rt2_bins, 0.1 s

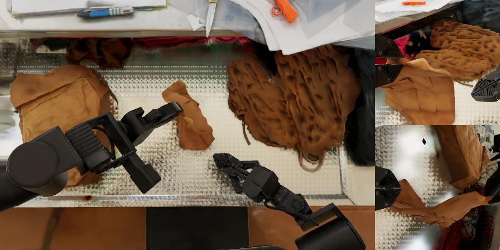R 282 -35 122, 51 68 -53, 80 -60 0, 0. L 394 80 240, 46 -63 -63, -37 51 -78, 9. Camera 222 52 962, 18 0 -98, 0 -100 0

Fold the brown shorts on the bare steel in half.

0 135 137 122 128 128 128 255 132 123 119 128 128 128 255
